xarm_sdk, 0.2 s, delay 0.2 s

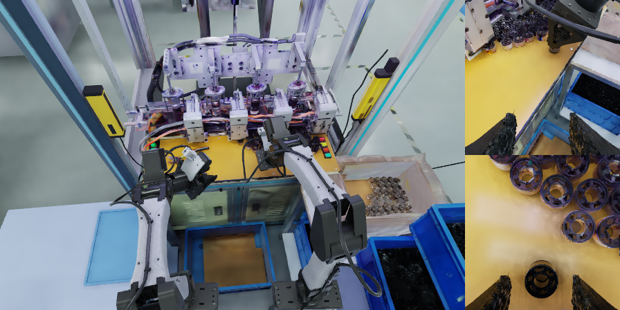R 403 -86 247, 41 11 -91, 25 -97 -1, 45. L 304 105 338, 51 -73 -47, -82 -58 1, 39. Camera -96 46 1015, 57 -1 -82, -2 -100 0
right.set_servo_cartesian([403.0, -85.8, 247.0, -179.7, -24.8, 14.0])
right.set_gripper_position(403)
left.set_servo_cartesian([304.0, 104.8, 337.9, 178.3, -62.1, -53.3])
left.set_gripper_position(354)

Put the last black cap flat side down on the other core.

right.set_servo_cartesian([362.4, -96.2, 320.4, -179.7, -24.9, 14.0])
right.set_gripper_position(406)
left.set_servo_cartesian([303.6, 104.7, 337.9, 178.2, -62.1, -53.2])
left.set_gripper_position(349)
